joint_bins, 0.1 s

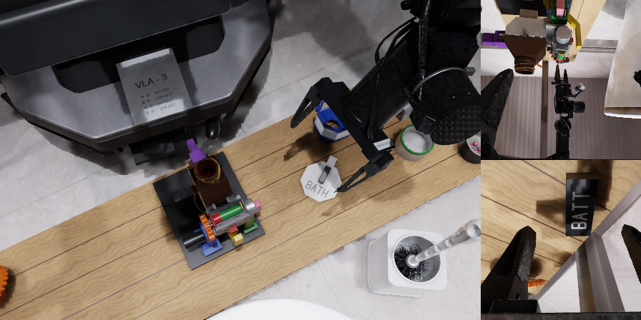R joints -4 118 -75 3 2 -42, 366 -354 197, -1 1 -100, 62 -78 -1, 69. L joints -15 87 -25 -32 -25 -116, 260 176 360, 13 -59 -79, 98 21 1, 101. Camera 427 4 912, -33 12 -94, 34 94 0

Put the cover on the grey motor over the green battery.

128 128 128 127 128 128 177 128 128 128 128 128 128 255
